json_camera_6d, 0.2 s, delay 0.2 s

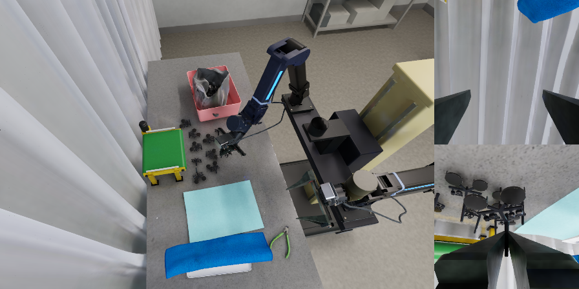R 21 42 975, -53 73 43, 59 69 -43, 4. L 233 175 652, -98 20 -1, 18 87 -45, 86. Camera 934, 0 -54 -84
{"right": {"position": [0.021, 0.042, 0.975], "rotation": [0.608, -0.023, 0.794, 0.587, 0.686, -0.430], "gripper": 0.004}, "left": {"position": [0.233, 0.175, 0.652], "rotation": [0.082, 0.441, 0.893, 0.184, 0.874, -0.449], "gripper": 0.086}}

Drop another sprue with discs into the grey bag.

{"right": {"position": [0.008, -0.058, 0.938], "rotation": [0.662, 0.016, 0.749, 0.503, 0.732, -0.460], "gripper": 0.000}, "left": {"position": [0.233, 0.175, 0.652], "rotation": [0.083, 0.442, 0.893, 0.184, 0.874, -0.449], "gripper": 0.086}}
